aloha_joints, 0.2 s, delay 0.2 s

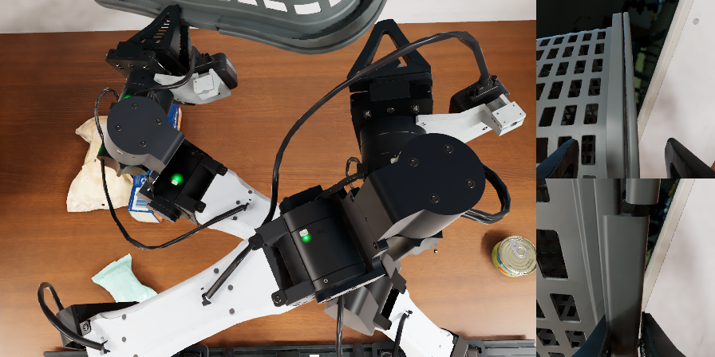R joints 61 131 133 23 76 46, 406 143 454, 95 -28 11, 1 -33 -94, 18. L joints -70 99 119 -20 -66 74, 295 -85 534, 100 -6 0, -2 -27 -96, 50. Camera 24 34 895, 36 0 -93, -2 -100 -1
[-1.216, 1.729, 2.071, -0.350, -1.154, 1.290, 0.51, 1.070, 2.285, 2.326, 0.410, 1.321, 0.807, 0.18]

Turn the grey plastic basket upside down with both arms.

[-1.155, 1.585, 2.094, -0.632, -0.560, 0.942, 0.52, 1.071, 2.230, 2.274, 0.397, 1.328, 0.842, 0.00]
